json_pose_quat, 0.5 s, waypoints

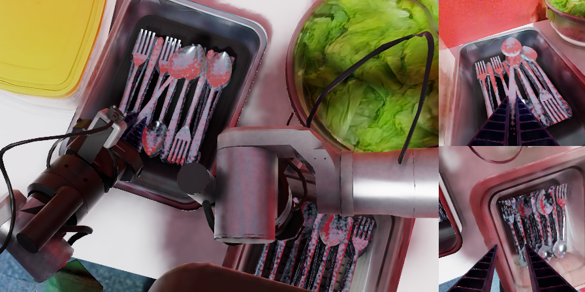R 252 -46 152, 8 -17 -98, -30 -94 14, 44. L 364 194 100, 83 -30 -48, -37 -92 -7, 12. Camera 139 2 1130, 20 5 -98, 25 -97 0
{"right": {"position": [0.252, -0.046, 0.152], "rotation": [0.080, 0.985, -0.147, 0.052], "gripper": 0.044}, "left": {"position": [0.364, 0.194, 0.100], "rotation": [0.067, 0.840, -0.182, 0.507], "gripper": 0.012}}

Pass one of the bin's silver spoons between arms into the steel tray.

{"right": {"position": [0.209, -0.089, 0.124], "rotation": [0.098, 0.991, -0.072, 0.050], "gripper": 0.045}, "left": {"position": [0.377, 0.210, 0.070], "rotation": [0.057, 0.856, -0.122, 0.500], "gripper": 0.000}}
